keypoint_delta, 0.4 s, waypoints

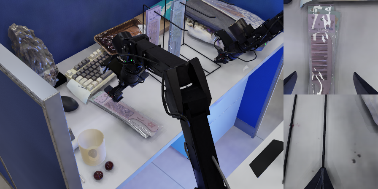R 310 831 1057, -50 78 37, 75 17 64, 4. L -58 752 785, -24 95 22, 63 -2 78, 87. Camera 843, 0 70 72, 100 0 0

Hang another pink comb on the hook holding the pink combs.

R500500500504501503497499497 L489502497509508488504501481
